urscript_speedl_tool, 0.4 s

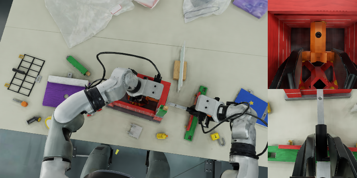R 199 786 122, -64 74 19, 30 1 95, 15. L 49 788 170, 47 87 -14, -29 0 -96, 36. Camera 837, 0 97 24, 100 0 0

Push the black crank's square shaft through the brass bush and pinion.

speedl(in_tool([0.000, 0.000, 0.000, 0.00, 0.00, 0.00]), a=5) # right
rq_move(255) # right
speedl(in_tool([-0.001, 0.000, 0.000, 0.00, 0.00, 0.00]), a=5) # left
rq_move(255) # left
